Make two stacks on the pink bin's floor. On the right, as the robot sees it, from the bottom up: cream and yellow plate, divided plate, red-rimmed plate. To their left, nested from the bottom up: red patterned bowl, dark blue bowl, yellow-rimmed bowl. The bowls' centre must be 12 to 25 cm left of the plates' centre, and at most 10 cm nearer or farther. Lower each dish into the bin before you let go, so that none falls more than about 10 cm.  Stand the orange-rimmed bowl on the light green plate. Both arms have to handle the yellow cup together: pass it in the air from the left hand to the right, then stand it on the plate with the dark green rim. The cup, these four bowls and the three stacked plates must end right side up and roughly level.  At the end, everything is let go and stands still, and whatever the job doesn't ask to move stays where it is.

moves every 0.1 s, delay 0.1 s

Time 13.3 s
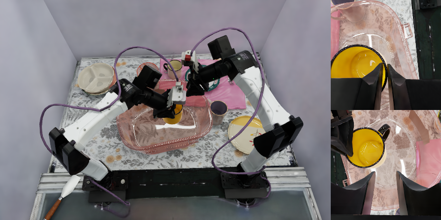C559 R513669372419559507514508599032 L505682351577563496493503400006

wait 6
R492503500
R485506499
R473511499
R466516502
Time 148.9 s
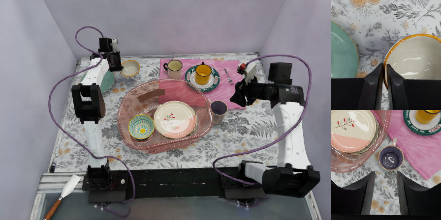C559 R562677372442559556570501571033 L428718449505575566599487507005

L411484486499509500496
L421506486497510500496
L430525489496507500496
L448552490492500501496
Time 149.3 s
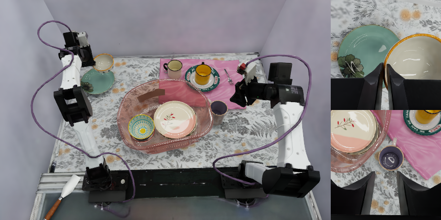C559 R562677372442559556570501571033 L395706447501571570599488511005

L460568491489494501496
L480567494491495501496
L488563497493496502496
L492555497495497502496
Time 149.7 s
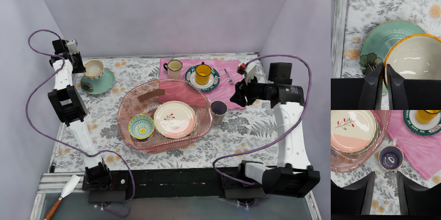C559 R562677372442559556570501571033 L383719445498575566598489517005

L494547499497498502496
L495536499498498502496
L496529498497499501496
L497523497497499501496
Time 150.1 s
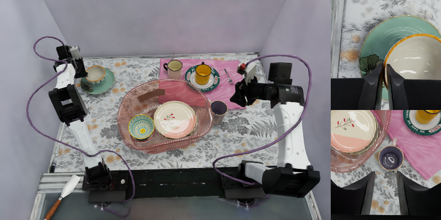C559 R562677372442559556570501571033 L382727445496576565598490518005

L498523496496499501496
L498523495496499500496
L498524494496499500496
L499523494495499500496
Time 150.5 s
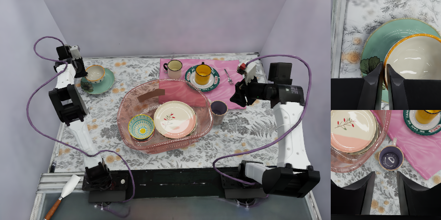C559 R562677372442559556570501571033 L382727446495575566598491518005

L500519494496499500496
L500510497
L499502498
L500495501
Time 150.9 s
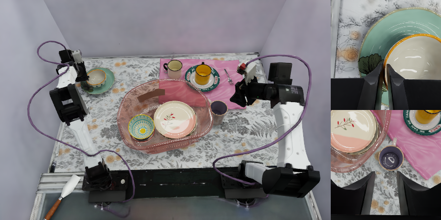C559 R562677372442559556570501571033 L382734444495578562598491519005

L500494501
L500495501
L500495500
L500495500
L501495500
L501495500
L500496500
L500496500
L500496500500501500528
L501496500500501500528
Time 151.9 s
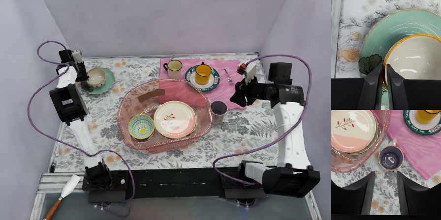C559 R562677372442559556570501571033 L381734444495578563598491519006

L500496500500501500524
L501496500
L501496500
L501496500
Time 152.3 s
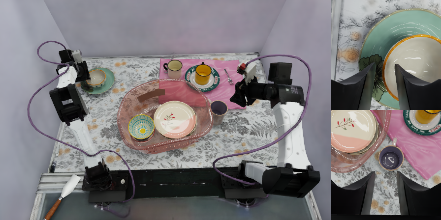C559 R562677372442559556570501571033 L381734444494578563598491519031

L501496500
L500496500
L501497500
L500493499
L499488498
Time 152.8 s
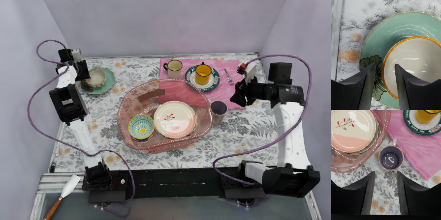C559 R562677372442559556570501571033 L381732445495577563598491519031

L497478497
L497471497
L500475494
L503481491
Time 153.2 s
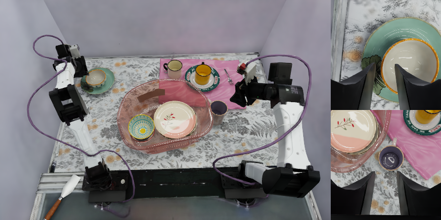C559 R562677372442559556570501571033 L381724446495576565598491518031

L506486481498500499500
L507485475
L507484475
L506485480499500500500
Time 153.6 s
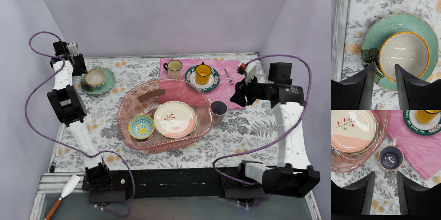C559 R562677372442559556570501571033 L383717441495577564598491518031

L502496488
L501511490496499499500
L501521491494499499500
L501522492494499499500
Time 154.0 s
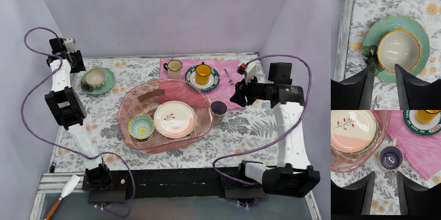C559 R562677372442559556570501571033 L384710440494574567598491518031

L500520493494499499500
L500519493495499499500
L500517494495499499500
L499514496496499499500
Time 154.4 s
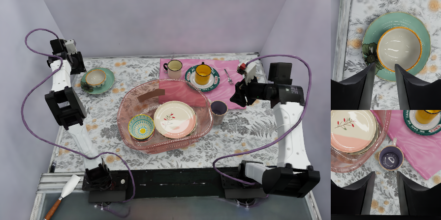C559 R562677372442559556570501571033 L384712438495576565598491518031

L498507499
L498505501
L498505501
L498505501
L499505501
L499504501
L499504501
L499504501
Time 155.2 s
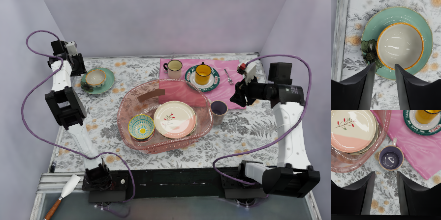C559 R562677372442559556570501571033 L384714437495577564598491518031

L499503501
hold
L499498501
L499497501
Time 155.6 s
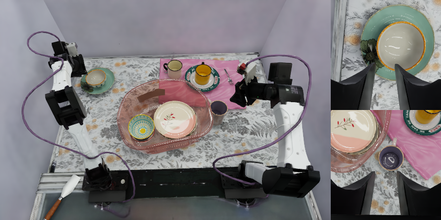C559 R562677372442559556570501571033 L384715437496578563598490519031

L499496501
L499497501
L499497501
L499497501
L499497501
L499497501
L500498500
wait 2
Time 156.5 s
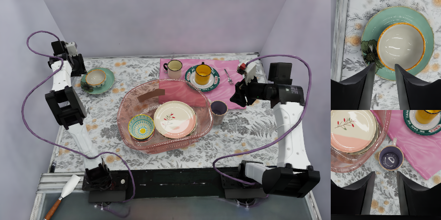C559 R562677372442559556570501571033 L384715438495577563598491519031

hold
hold
hold
hold
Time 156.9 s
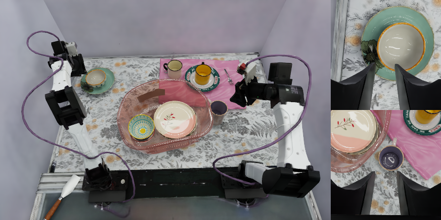C559 R562677372442559556570501571033 L384715438495577563598491519031

done
